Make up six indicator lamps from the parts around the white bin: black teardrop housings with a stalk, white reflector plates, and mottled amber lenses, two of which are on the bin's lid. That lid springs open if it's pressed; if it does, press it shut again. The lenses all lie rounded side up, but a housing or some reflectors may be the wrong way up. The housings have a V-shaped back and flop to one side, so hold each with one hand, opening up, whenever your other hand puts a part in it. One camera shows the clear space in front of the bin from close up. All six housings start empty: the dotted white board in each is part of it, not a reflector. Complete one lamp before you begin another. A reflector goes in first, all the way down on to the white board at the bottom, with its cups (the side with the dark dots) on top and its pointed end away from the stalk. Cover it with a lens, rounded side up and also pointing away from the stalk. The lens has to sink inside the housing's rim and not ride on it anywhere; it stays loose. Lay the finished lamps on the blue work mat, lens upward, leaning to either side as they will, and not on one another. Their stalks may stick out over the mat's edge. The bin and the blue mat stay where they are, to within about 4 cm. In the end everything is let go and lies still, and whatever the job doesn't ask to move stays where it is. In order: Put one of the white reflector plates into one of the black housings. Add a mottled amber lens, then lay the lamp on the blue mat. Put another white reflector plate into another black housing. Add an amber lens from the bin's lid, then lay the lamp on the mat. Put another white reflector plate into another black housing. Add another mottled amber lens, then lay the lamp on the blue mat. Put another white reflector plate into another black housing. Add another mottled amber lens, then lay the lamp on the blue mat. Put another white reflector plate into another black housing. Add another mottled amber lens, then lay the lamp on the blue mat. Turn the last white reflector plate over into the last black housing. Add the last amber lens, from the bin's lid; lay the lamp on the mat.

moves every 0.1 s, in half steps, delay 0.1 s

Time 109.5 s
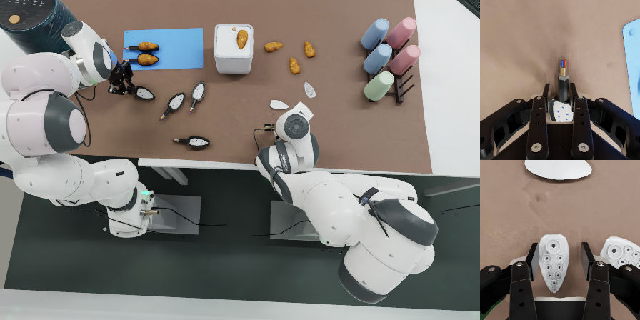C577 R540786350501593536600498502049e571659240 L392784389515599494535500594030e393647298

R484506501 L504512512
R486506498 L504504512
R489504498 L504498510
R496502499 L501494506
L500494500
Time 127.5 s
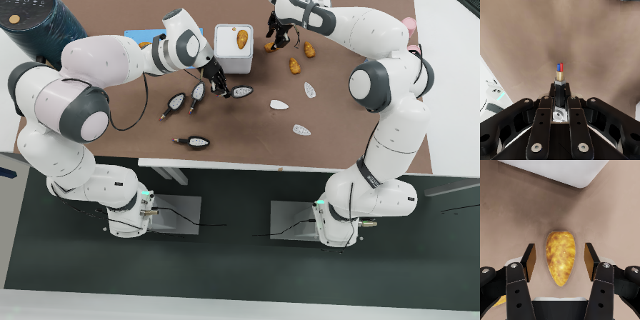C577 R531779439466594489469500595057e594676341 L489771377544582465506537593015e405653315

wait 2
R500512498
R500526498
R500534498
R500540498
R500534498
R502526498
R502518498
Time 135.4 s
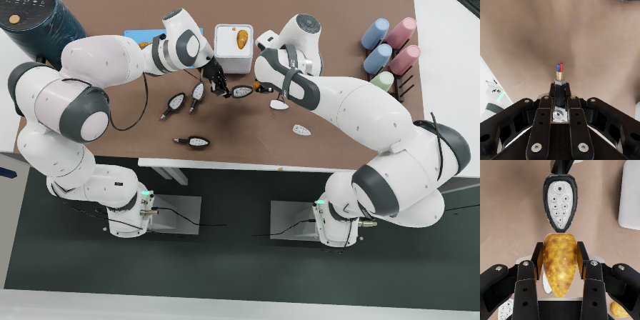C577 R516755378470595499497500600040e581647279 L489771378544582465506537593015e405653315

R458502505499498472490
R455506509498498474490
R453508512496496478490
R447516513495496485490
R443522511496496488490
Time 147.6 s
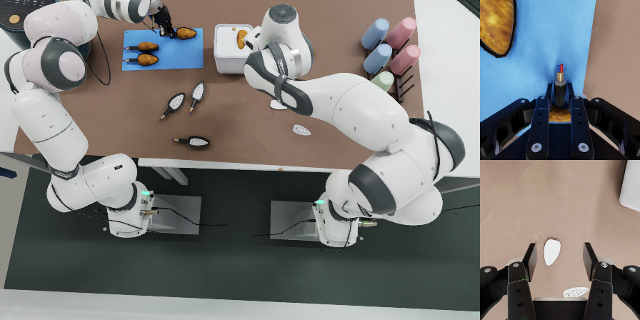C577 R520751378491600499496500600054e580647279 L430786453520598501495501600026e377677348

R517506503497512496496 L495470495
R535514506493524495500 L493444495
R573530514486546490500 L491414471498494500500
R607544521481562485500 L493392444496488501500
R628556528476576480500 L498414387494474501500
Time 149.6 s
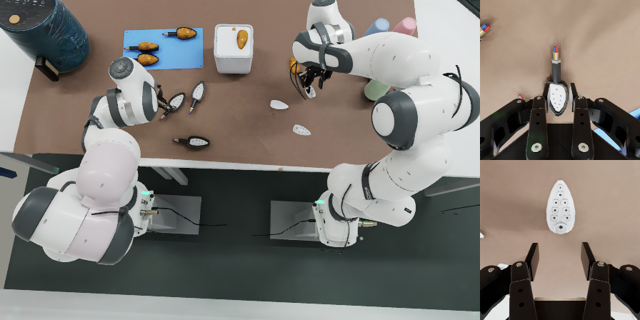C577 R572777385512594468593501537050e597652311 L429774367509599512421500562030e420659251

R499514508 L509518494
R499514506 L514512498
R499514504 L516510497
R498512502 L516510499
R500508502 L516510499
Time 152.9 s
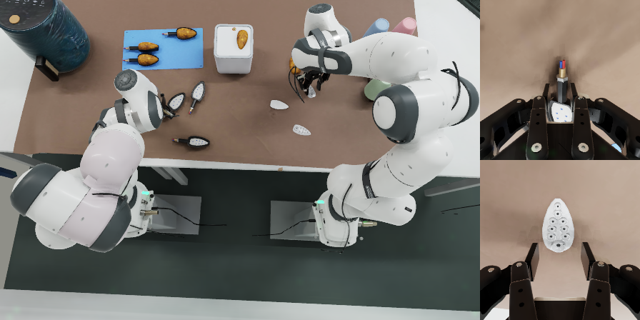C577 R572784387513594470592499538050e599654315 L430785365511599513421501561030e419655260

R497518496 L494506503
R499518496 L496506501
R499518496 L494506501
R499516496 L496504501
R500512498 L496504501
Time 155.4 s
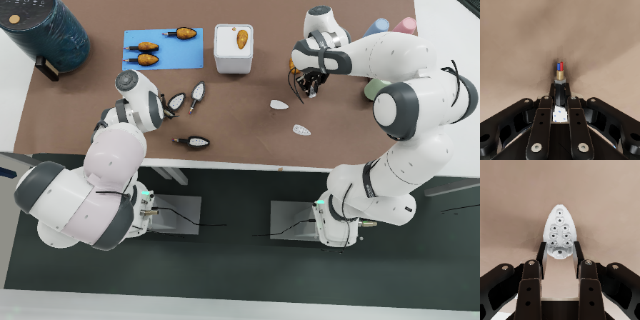C577 R572786387513594470592500538032e599655317 L429786366510599513421500561015e420655261

R501500496500500500468 L500500498500500500485
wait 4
R501472496 L500472498
R501446496 L500444498
R487408494504514499490 L521412503501508494490
R470380491506528501490 L537386506503518493490
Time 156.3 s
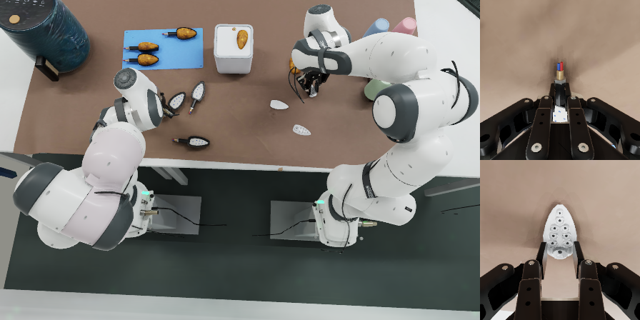C577 R572784387513594470593499537032e598654314 L430784366513598512421503561015e420656260

R442388489512558502490 L579404513502540486490
R420408485518584499490 L614434518501556480490
R406434481518602499490 L639468520495568472490
R399452476516610501490 L658492525489572467490
R397462478515614504490 L673504530479574461490
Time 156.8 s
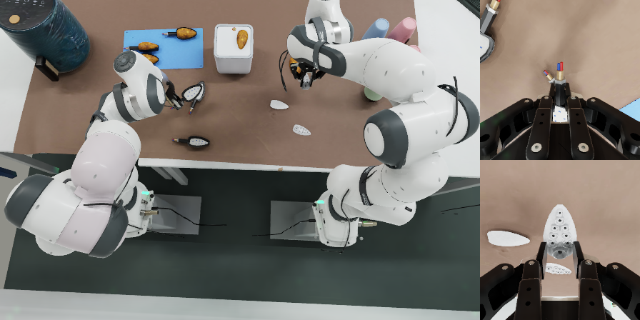C577 R561767385504597475600496500032e591649301 L445770370524597510438508578015e417656256

R398462482513616506490 L682510535473576460490
R400460482509616507490 L678512536468574463490
R400456484506616509490 L667510540466570467490
R398456484500618512490 L634506537471556472490
R398454486496618515490 L604502532476544478490
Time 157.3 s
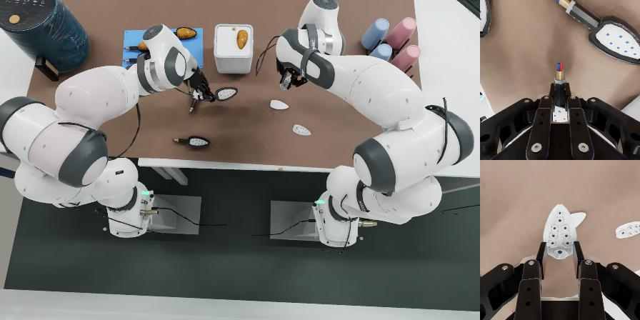C577 R539759382483598486568501426032e583647286 L478771374542589480487527595015e407649294

R403460488495608517490 L566500520483530485490
R407466489493600517490 L540496510489520492490
R422486493494570513490 L520492501496514499490
R437504496497544509490 L509490494498510502490
R456512501499522506490 L503488491501508504490
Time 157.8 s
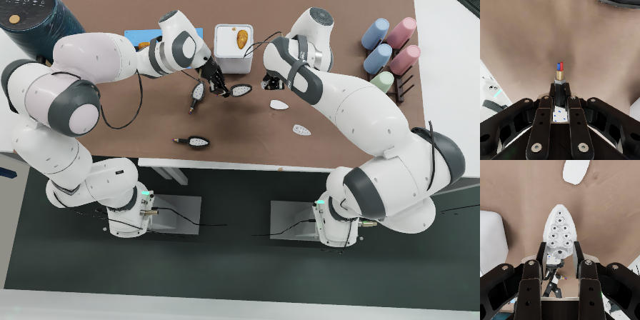C577 R523753379470595496514500401032e578647275 L489772379547581466503537593015e400654318

R466512504499510506490 L501490492501506506490
R475504506499506506490 L497492492501506506490
R477500510499504508490 L497492494501506506490
R479498509499502508490 L497492494499504506490
R479498509499502508490 L497494496
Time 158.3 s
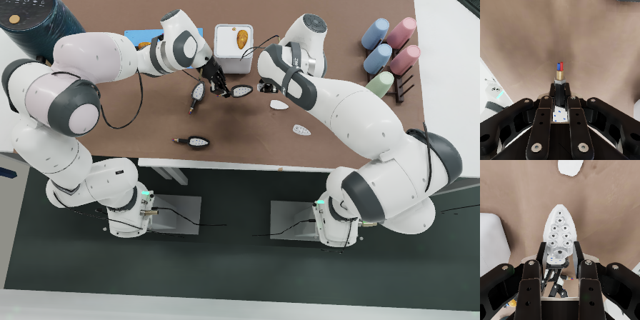C577 R519755378471596498506500400032e577648274 L489772378546582465506536593015e400654318

R479498509499502508490 L498496498
R479496509499502508490
R481498509499500506490
R487498506
R489498506
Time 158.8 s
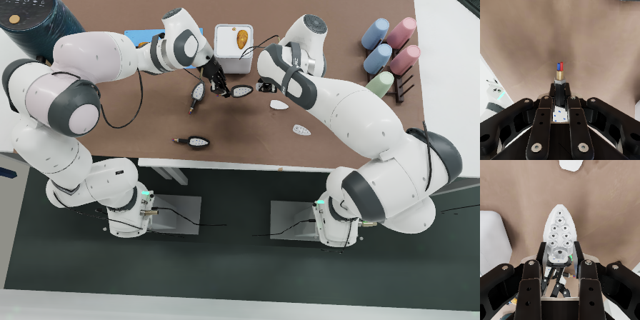C577 R518755378469595499504500400032e577648275 L489771378544582464506537593015e400654318

R493496505
R495494505
R499496504
hold
hold
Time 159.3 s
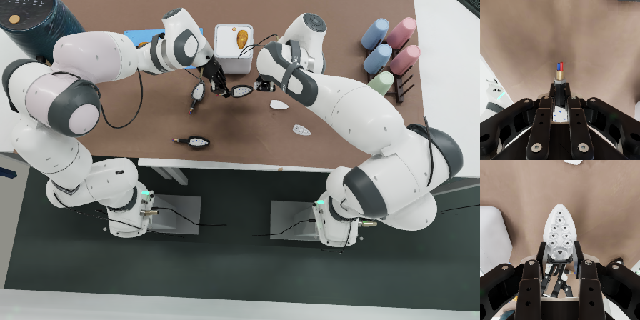C577 R516755379467594498505500400032e578647277 L489771378544582464506537593015e400654318

R504500499
R504500499
R504500499
R504500499
R504500499
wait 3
R493498497501500492490
R485498496500500486490
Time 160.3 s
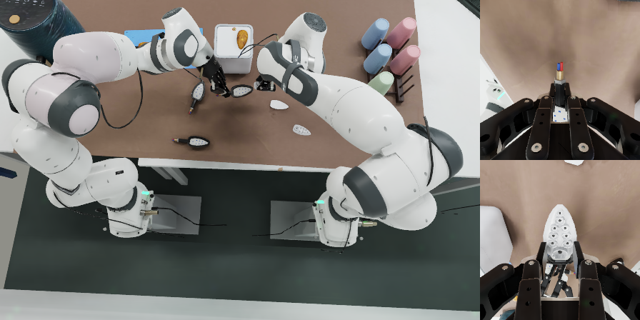C577 R516755380467594498505500400032e577647277 L489771378544582465506537593015e400654318

R479496497501500480490
R473494498500502476490
R472494501500504476490
R470496501500504476490
R470496503498504476490
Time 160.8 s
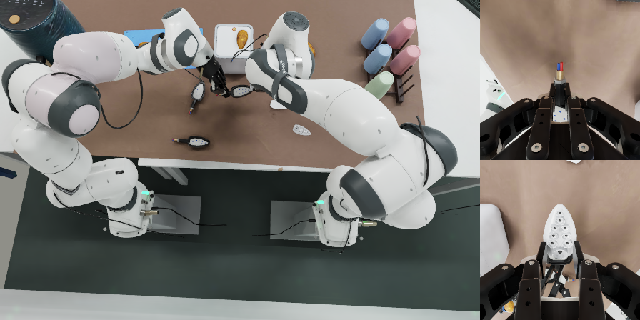C577 R512754378479598500507501400032e576648278 L489771378544582465506537593015e400654318

R470496505498504476490
R466498505499504480490
R463500506497504482490
R458508505498504488490
R452514504497504492490
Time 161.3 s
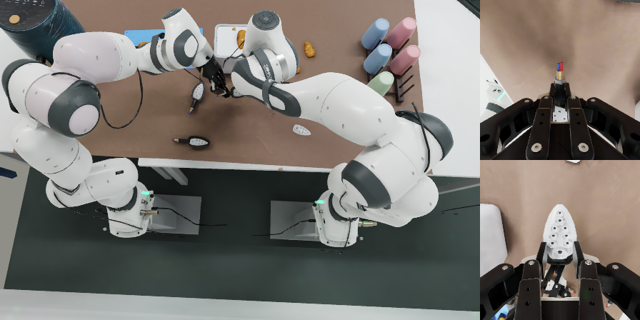C577 R507755378495600501507502400032e577648285 L489771378544582464506537593015e400654318

R450524502
R445532501494504503490
R451536500495504505490
R457542497495502507490
R467538495497502505490
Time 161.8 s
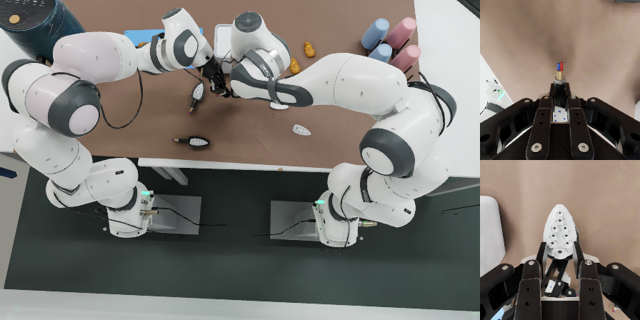C577 R501758379499600501506501400032e585649300 L489771378544582465506537593015e400653318

R477534498
R482524499
R484516499
R486512500
R488512500
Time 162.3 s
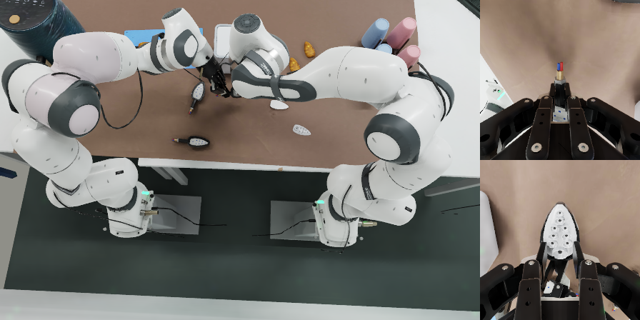C577 R499761378497600498507499400032e588651307 L489771378544582465506537593015e400653318

R488512500
R488512500
R489510498
R491508497
R498506500
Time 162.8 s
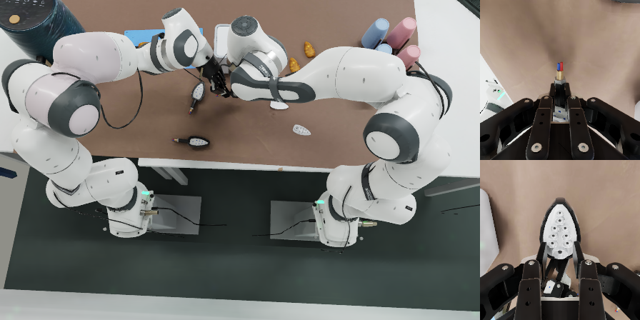C577 R497762378497600500506500400032e587652308 L489771378544582465506537593015e400653318

hold
hold
hold
hold
hold
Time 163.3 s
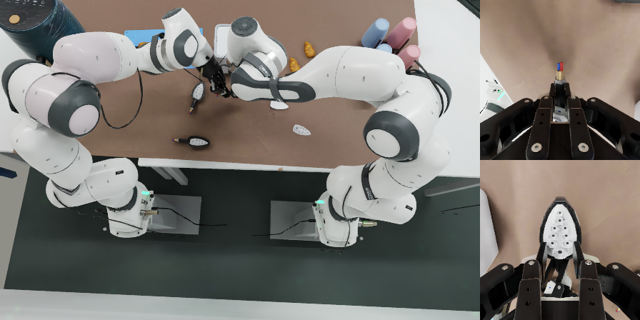C577 R497763378497600500505500400032e588652309 L489771378544582465506537593015e400653318

R500498500500500500514
R500498500500500500513
R500498500500500500513
R500498500500500500507
hold
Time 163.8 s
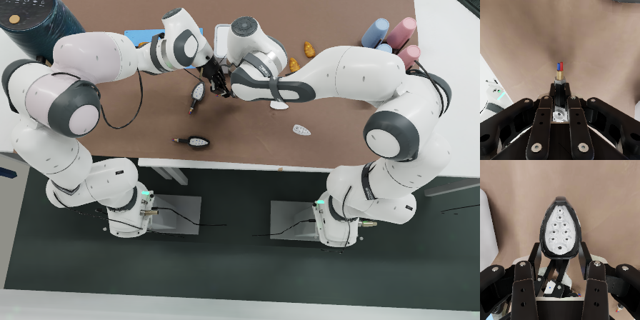C577 R497763378497600500505500400045e588652309 L489771378544582465506537593015e400653318

hold
R502476500
R504456499
R543430503498494500512
R586412504497488496512
R620440527494460491511
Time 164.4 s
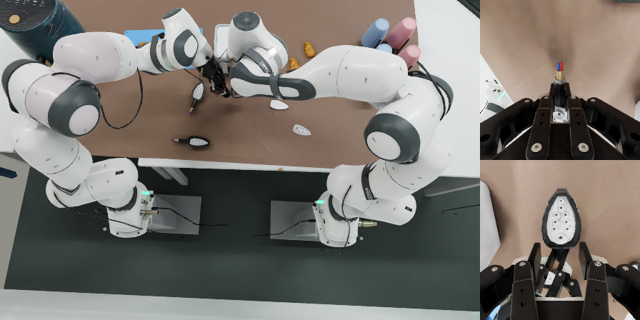C577 R496759379494600498505499400046e588651307 L489771378544582465506537593015e400653318

R633478545497436484500
R619516547488416490500
R603534550475406498500
R593542558465402508500
R585546561458400515500
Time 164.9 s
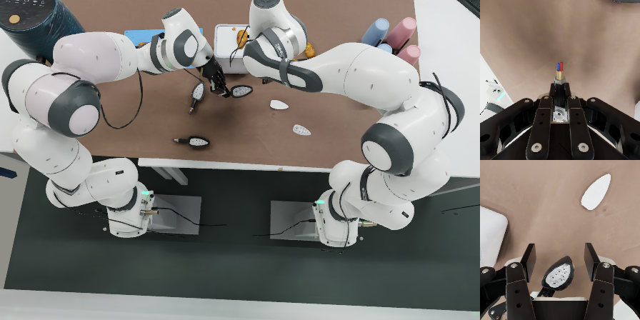C577 R521754388506600494547492412057e589650303 L489771378544582465506537593015e400653318

R579550562457400519500
R575550561457400521500
R573548559457400523500
R573542559457400523500
R575540561458400527500
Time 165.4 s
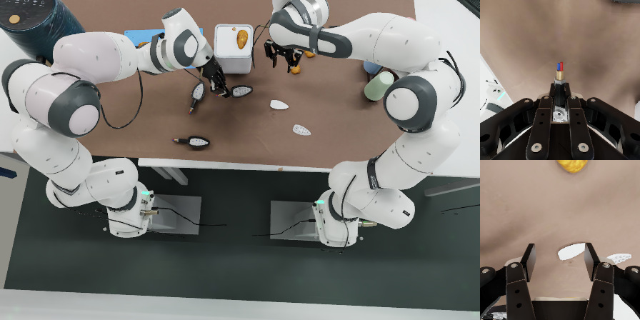C577 R540763400508597475590482461057e605663327 L489771378544582465506537593015e400653318

R575540563458402529500
R566546556460414529500
R557552549464426528500
R529552530473450521500
R510550514482468515500
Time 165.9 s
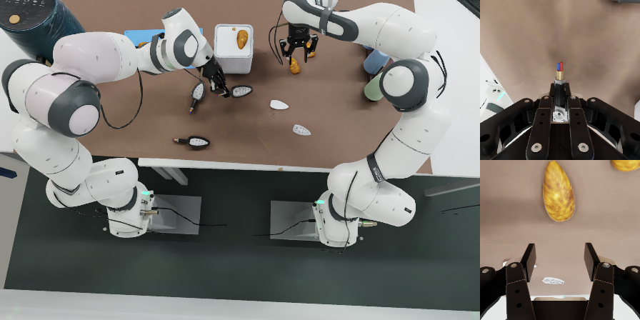C577 R557772411512591461598494516057e609678342 L489771378544582465506537593015e400653318

R496536503487482508500
R495522497492488503500
R495508497494490501500
R497500496496492501500
R497496496496492503500
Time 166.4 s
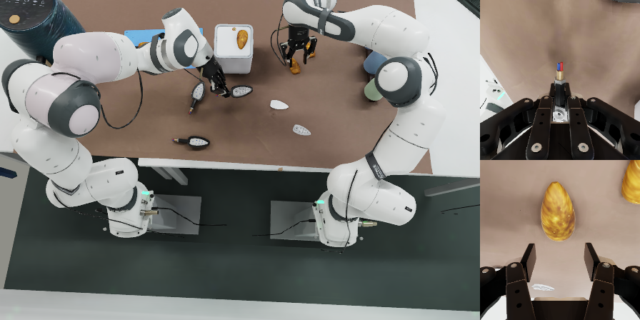C577 R557778413512590457597499524057e609685347 L489771378544582465506537593015e400653318

R499496496494492503500
R501496496494492503500
R501498494494492503500
R499498494496494501500
R497500494
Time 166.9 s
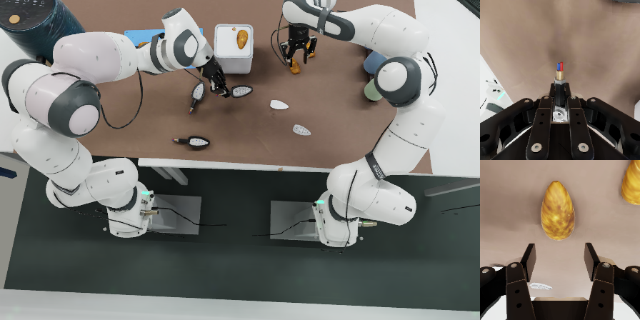C577 R557778413512590457597499526057e609685347 L489771378544582465506537593015e400653318

R495500497
hold
hold
hold
hold
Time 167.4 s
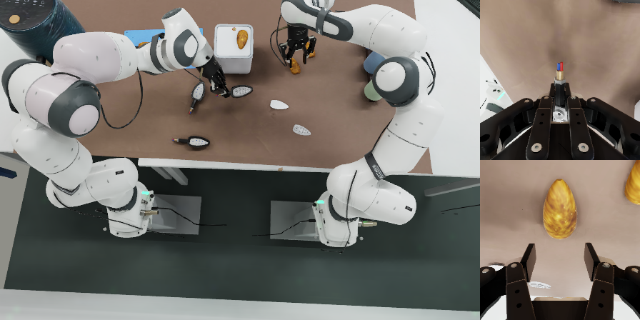C577 R557778413513589456596499528057e608685347 L489771378544582465505537593015e400653318

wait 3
R500514498
R500528498
R500536498
R498540500
R496534503
R495528505
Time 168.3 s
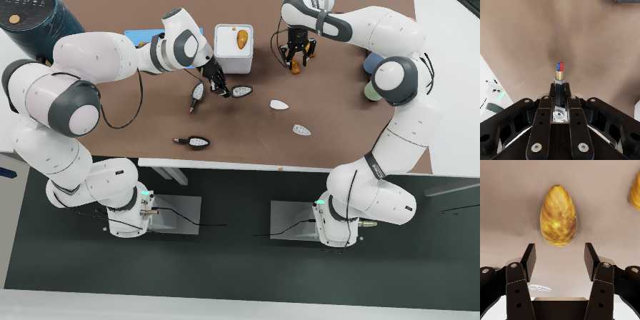C577 R558782412512588454596500527057e608687348 L489771378544582465505537593015e400653318

R497518505
R497514507
R499512506
R499512506
R499510506
R499510506
R499510506
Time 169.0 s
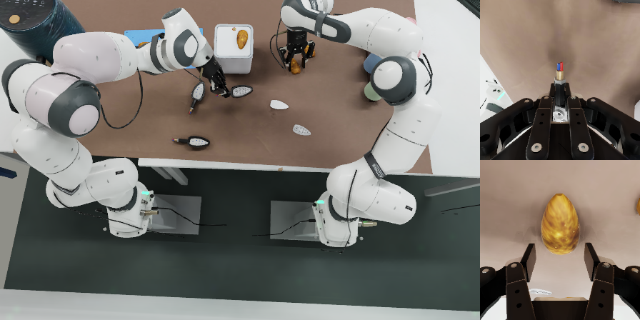C577 R557784412512588454596501527057e608688349 L489771378544582465506537593015e400653318

R501508504
R502506502
R504504497
R504502497
R504500497
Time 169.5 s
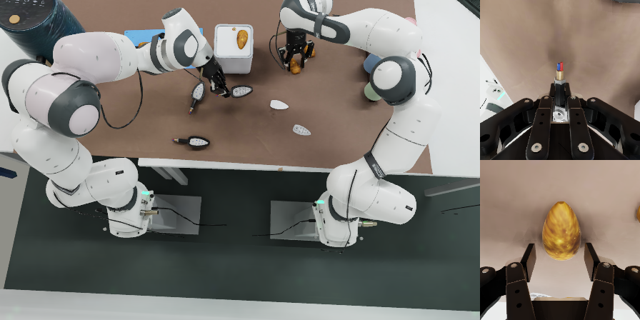C577 R557786413512589456596501527057e608689349 L489771378544582465506537593015e400653318

R504498497
R504496499
R504496499
R504496499
R504496499
R504496499
R504496499500502500460
R502496498500502500460
R502496498500502500460
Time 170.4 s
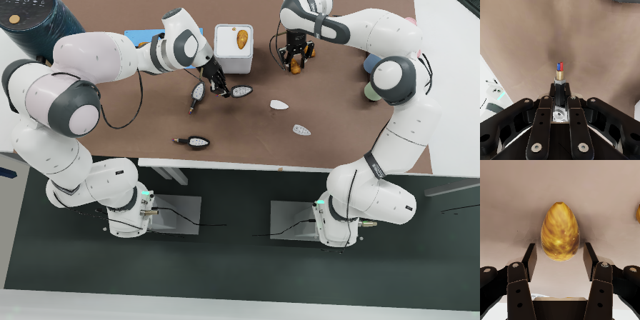C577 R557786413512589456596500528055e608688349 L489771378544582465506537593015e400653318

R499498496500500500460
R497498496500500500460
R497500496500500500460
hold
hold
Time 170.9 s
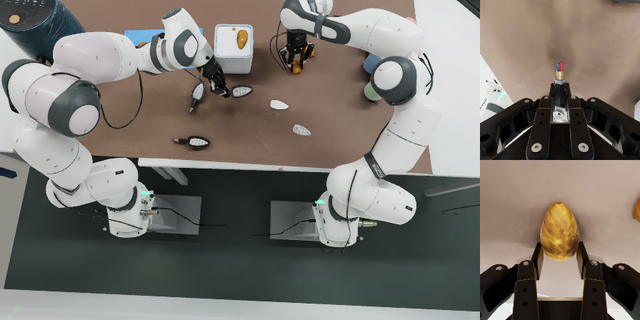C577 R557785413513589456596500528040e608688348 L489771378544582465506537593015e400653318

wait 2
R498472500
R498444500
R488408490502514500490
R478378477506526499490
R460388456512556498490
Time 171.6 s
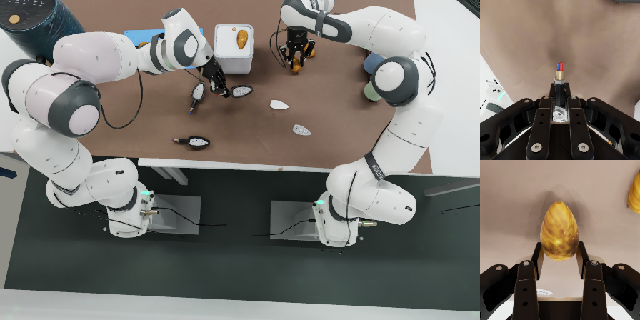C577 R556779413511590458597499524040e608684346 L489771378544582465506537593015e400653318

R449410435519578495490
R442438420521594494490
R443454412519602495490
R447460409514606498490
R449460411512608498490
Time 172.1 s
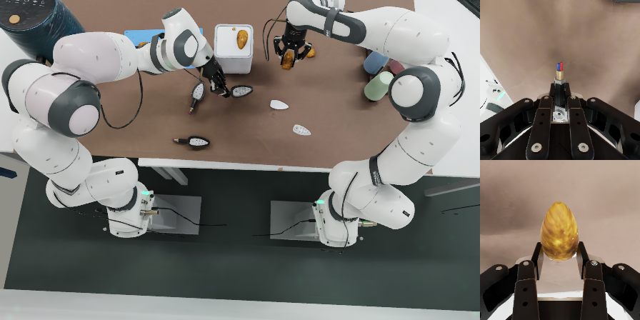C577 R542764404490594467595500470040e609666329 L489771378544582465506537593015e400653318

R450458417508610499490
R462460427504596497490
R479474449505576493490
R476476455505578491490
R458466456503586495490
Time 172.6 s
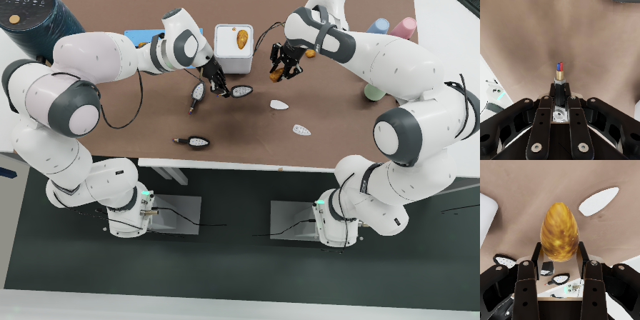C577 R531758388465591477557502418040e592649300 L489771378544582465506537593015e400653318

R442452455502586502490
R427440451501580506490
R421452462503554508490
R422470472503528508490
R433480487503510508490
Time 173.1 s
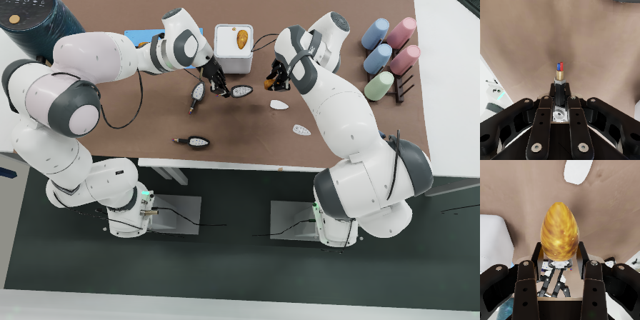C577 R525756381457590495509498400040e564652273 L489771378544582465506537593015e400653318

R439482496503500508490
R443478501504494510490
R446472503504492510490
R446470503504492510490
R446470503504492510490
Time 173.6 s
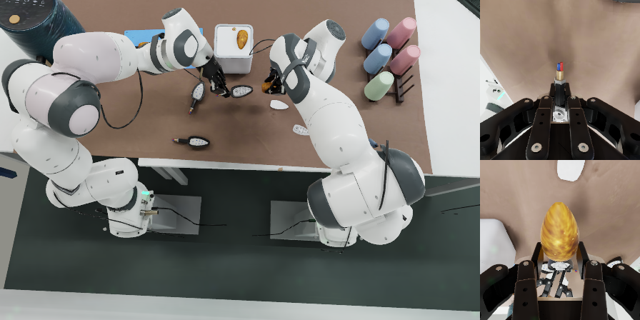C577 R523758379458591498501499400040e561654269 L489771378544582465506537593015e400653318

R445470501504492510490
R445470501504490510490
R450470502503490508490
R462476502501492506490
R478484502501494504490
R490492500
